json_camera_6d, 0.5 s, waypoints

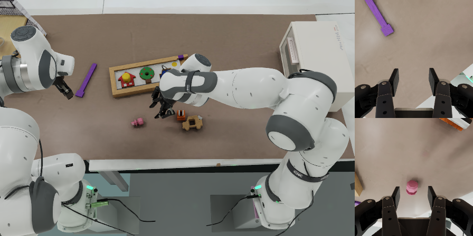R -96 -28 1253, -54 50 67, 42 86 -30, 50. L -431 -99 1136, -1 41 91, 69 66 -29, 49. Camera 1200, 0 -42 -91
{"right": {"position": [-0.096, -0.028, 1.253], "rotation": [0.726, -0.125, 0.677, 0.424, 0.856, -0.297], "gripper": 0.050}, "left": {"position": [-0.431, -0.099, 1.136], "rotation": [0.720, -0.631, 0.287, 0.694, 0.660, -0.289], "gripper": 0.049}}

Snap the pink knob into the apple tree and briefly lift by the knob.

{"right": {"position": [-0.128, -0.018, 1.253], "rotation": [0.753, -0.021, 0.657, 0.350, 0.860, -0.373], "gripper": 0.050}, "left": {"position": [-0.428, -0.101, 1.139], "rotation": [0.719, -0.634, 0.284, 0.695, 0.655, -0.298], "gripper": 0.049}}
